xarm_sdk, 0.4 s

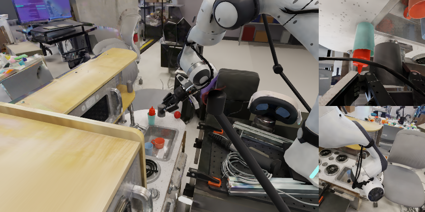R 592 -271 178, 67 36 -64, -48 87 -1, 43. Camera 312 586 747, 28 -81 -52, -95 -32 0
arm.set_servo_cartesian([592.4, -270.9, 178.2, -179.1, 49.8, -150.3])
arm.set_gripper_position(414)

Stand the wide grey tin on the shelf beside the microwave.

arm.set_servo_cartesian([595.5, -164.3, 290.3, -180.2, 49.9, -154.0])
arm.set_gripper_position(29)
